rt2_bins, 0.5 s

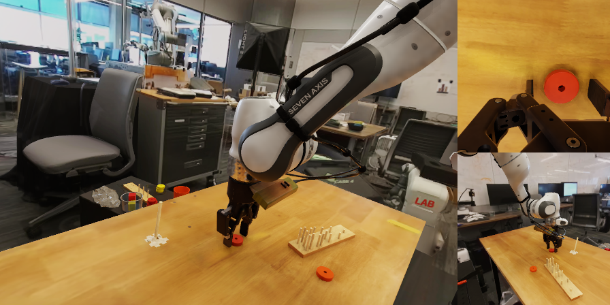R 639 152 12, 0 0 -100, -9 100 0, 62. Camera 291 578 401, 66 -69 -30, -68 -72 13

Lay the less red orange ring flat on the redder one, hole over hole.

0 100 126 151 128 128 128 73
